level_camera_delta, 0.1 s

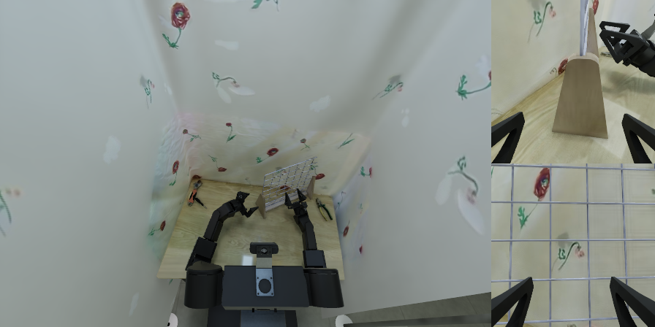R 301 1040 651, -31 -46 83, 94 1 35, 78. L 55 1054 595, 83 27 49, 50 1 -86, 99. Camera 1217, 1 76 65, 100 -1 0

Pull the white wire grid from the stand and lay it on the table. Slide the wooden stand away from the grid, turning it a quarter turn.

R496499504502497500499 L510499506499501499500
